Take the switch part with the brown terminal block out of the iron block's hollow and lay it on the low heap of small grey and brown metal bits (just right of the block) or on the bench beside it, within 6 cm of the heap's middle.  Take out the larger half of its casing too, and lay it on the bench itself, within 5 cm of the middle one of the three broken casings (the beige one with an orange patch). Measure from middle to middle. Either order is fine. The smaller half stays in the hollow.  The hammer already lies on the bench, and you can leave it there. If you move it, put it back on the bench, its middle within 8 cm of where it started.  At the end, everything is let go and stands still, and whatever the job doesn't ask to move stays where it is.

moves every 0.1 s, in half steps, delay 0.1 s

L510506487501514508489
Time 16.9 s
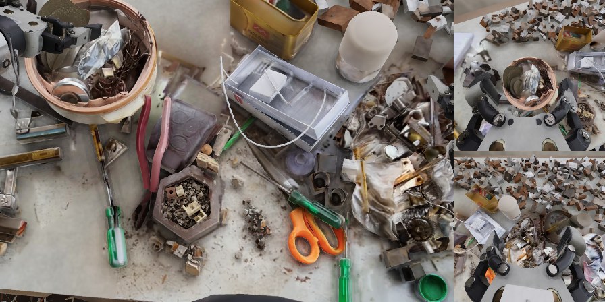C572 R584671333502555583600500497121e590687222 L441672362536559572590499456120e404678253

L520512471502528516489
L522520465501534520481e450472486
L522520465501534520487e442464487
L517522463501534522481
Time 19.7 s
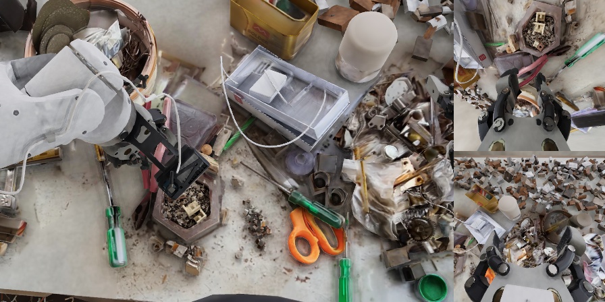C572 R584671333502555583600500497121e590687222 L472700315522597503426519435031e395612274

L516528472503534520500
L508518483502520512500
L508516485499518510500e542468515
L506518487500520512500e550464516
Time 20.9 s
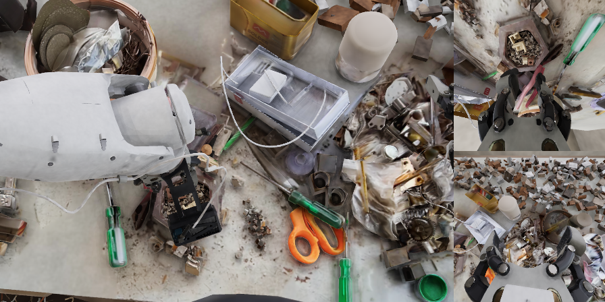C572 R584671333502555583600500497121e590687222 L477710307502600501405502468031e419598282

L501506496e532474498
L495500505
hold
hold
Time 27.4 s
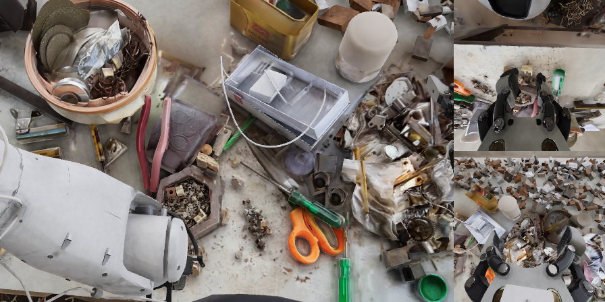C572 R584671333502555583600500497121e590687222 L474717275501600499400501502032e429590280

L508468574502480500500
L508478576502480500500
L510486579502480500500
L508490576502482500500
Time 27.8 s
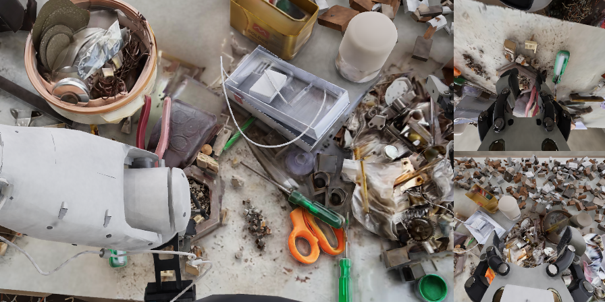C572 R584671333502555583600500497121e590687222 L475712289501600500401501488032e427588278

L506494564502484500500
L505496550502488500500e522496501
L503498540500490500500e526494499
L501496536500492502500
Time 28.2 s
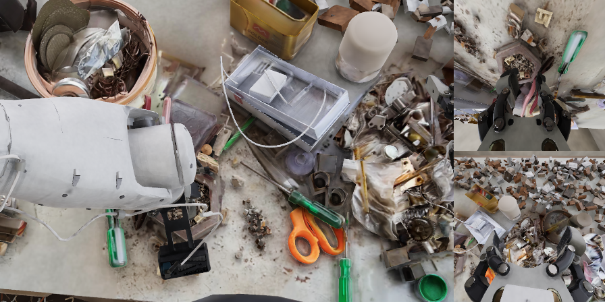C572 R584671333502555583600500497121e590687222 L477712299501600500402501480032e429588279

L501496526502494500500
L500500518502496500500
L500500518500496500500
L501500520500494500500e518494498
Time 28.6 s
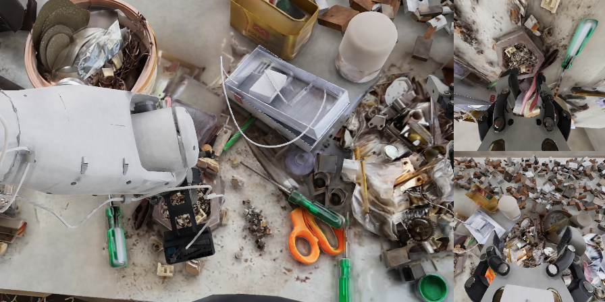C572 R584671333502555583600500497121e590687222 L477711303501600500403501476032e431588279

L500500518e522492497
L498498518500496502500
L501496520
L500498514
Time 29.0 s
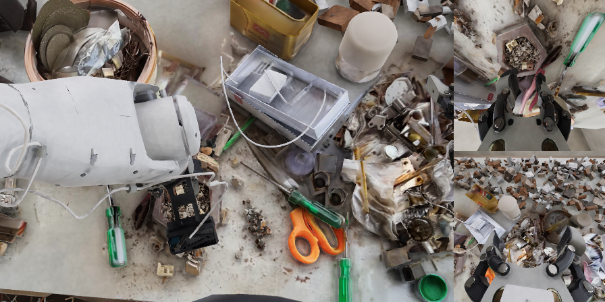C572 R584671333502555583600500497121e590687222 L477711306501600500404501474032e434587279

L497500506
hold
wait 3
L503514494
L506526485
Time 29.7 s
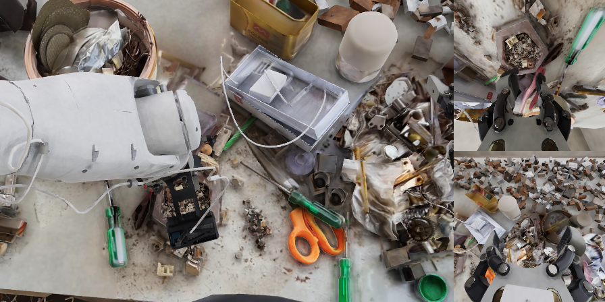C572 R584671333502555583600500497121e590687222 L477712307500600500404500473032e434588280

L506520485
L505520491
L506524497
L504522497
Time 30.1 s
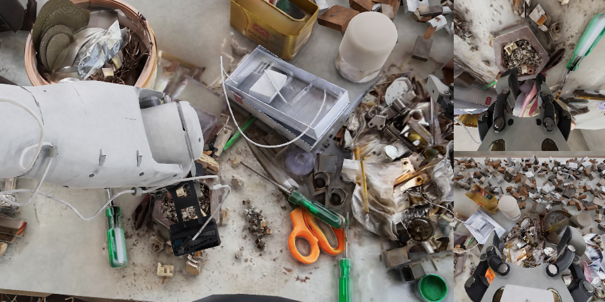C572 R584671333502555583600500497121e590687222 L478717305500600500404500473032e436591281

L502518500
L502516500
L500512500
L500508500
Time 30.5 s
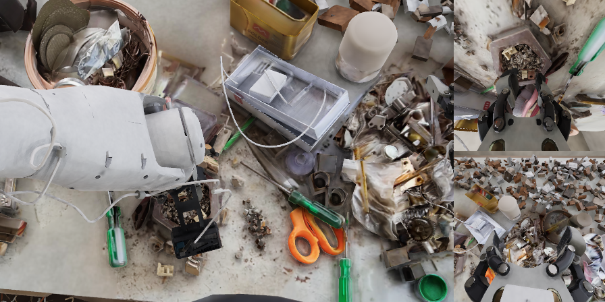C572 R584671333502555583600500497121e590687222 L478720305500600500404500473032e437593282

L502508502
L504508501
L506506503
L508506503
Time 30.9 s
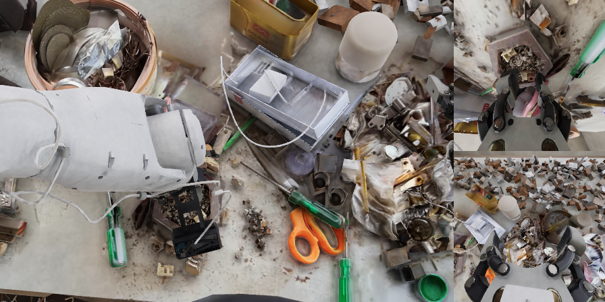C572 R584671333502555583600500497121e590687222 L478721305500600500404500473032e437594283

L508506503
L506504501502500498468
L506502499502500498468
L504500497500500500475
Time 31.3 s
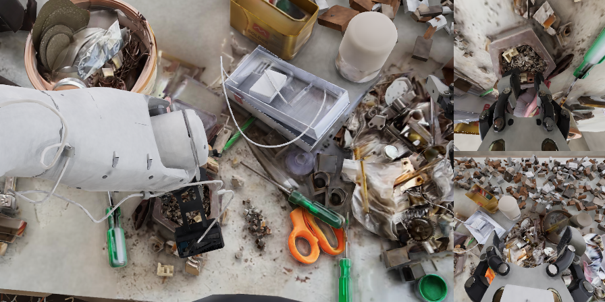C572 R584671333502555583600500497121e590687222 L479722305500600501404501473026e438595283

L504500497500500500475
L504500497500500500475
hold
hold
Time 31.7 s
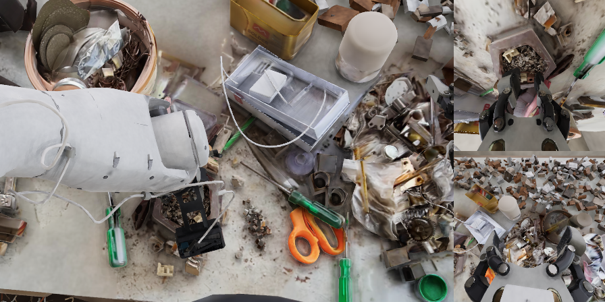C572 R584671333502555583600500497121e590687222 L479722305500600501404501473026e438594283

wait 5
L500480498
L499460496
L524456485
L544464468
L537480473
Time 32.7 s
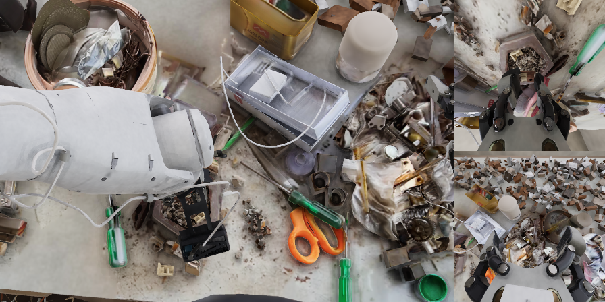C572 R584671333502555583600500497121e590687222 L483716301500600500404500472026e439591281

L537492473
L546498466
L557498454
L551510457
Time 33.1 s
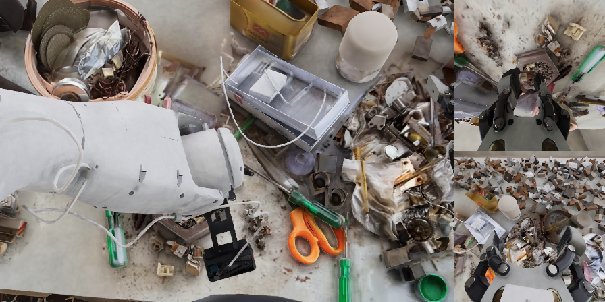C572 R584671333502555583600500497121e590687222 L492715294500600501404501472026e445590280

L542520464
L535522471
L522512485
L513516492
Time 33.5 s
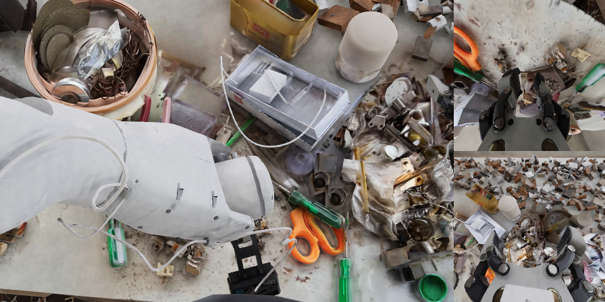C572 R584671333502555583600500497121e590687222 L499718288500600500404500473026e451592281

L510520497
L507522495
L506518497
L504516499
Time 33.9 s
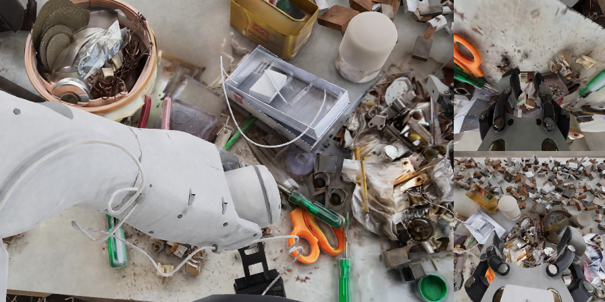C572 R584671333502555583600500497121e590687222 L501722287500600501404501473026e454595281

L502516500
L500516502
L500516502
L501510504
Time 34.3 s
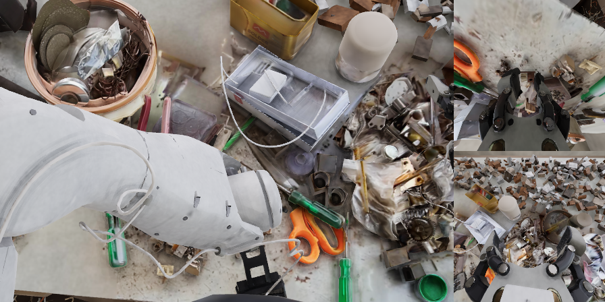C572 R584671333502555583600500497121e590687222 L501725286500600500404500473026e455597282

L501504504500500500514
L501502504500500500509
L498502502500500500507
hold
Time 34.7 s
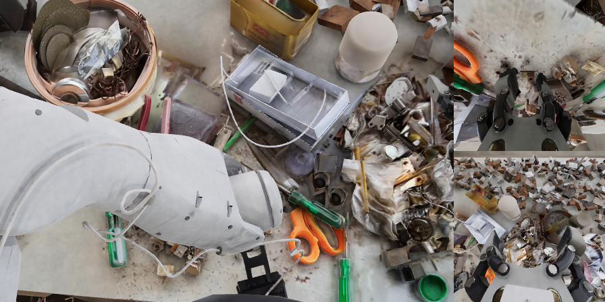C572 R584671333502555583600500497121e590687222 L501725287500600500404501473034e455597282

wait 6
L500478502
L500458502
L503436506
L503426506
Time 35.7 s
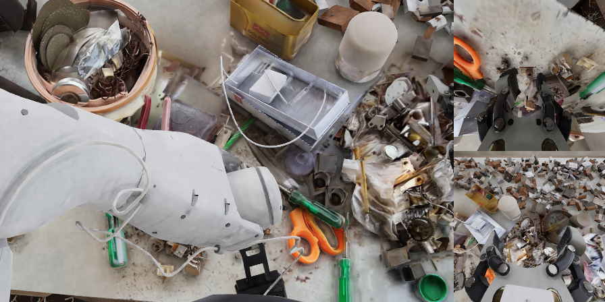C572 R584671333502555583600500497121e590687222 L501719287500600500404500473034e453593280

L500432518
L496442529
L494458531
L496466531
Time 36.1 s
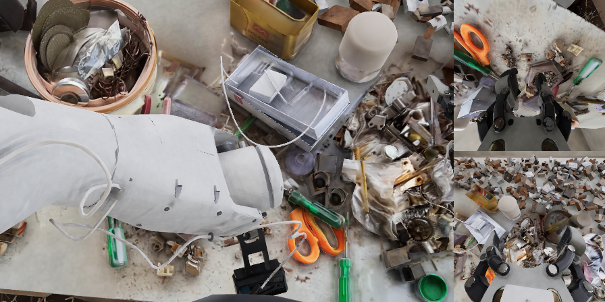C572 R584671333502555583600500497121e590687222 L499708290500600500404500473034e449587278

L498482518
L501492510e507488491
L503496504e509490493
L501496506
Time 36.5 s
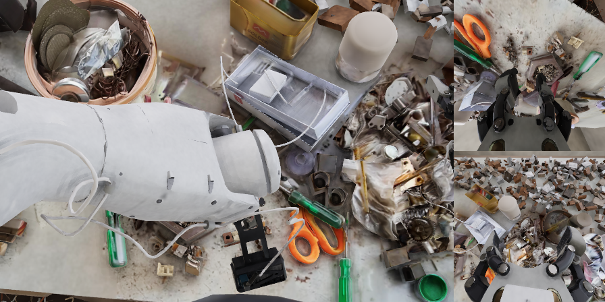C572 R584671333502555583600500497121e590687222 L499706292500600500404500473034e448585277

L501498504
hold
hold
hold
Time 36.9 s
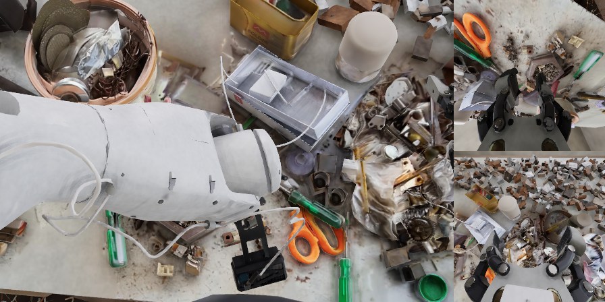C572 R584671333502555583600500497121e590687222 L499706293501600500404501473034e448585277

hold
hold
hold
hold
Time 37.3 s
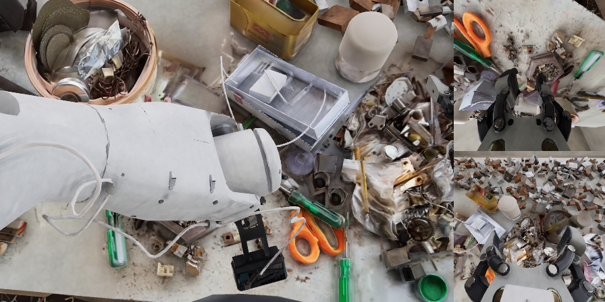C572 R584671333502555583600500497121e590687222 L499706293500600500404501473034e448585276

hold
hold
hold
hold
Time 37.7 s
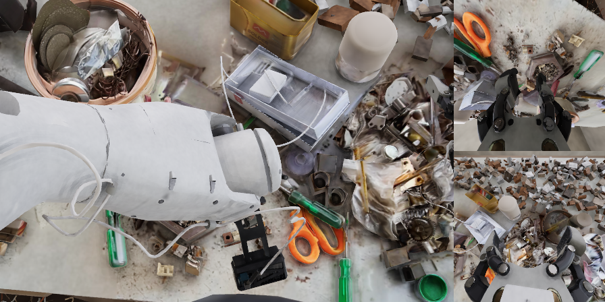C572 R584671333502555583600500497121e590687222 L499706293500600500404501473034e448585276

done
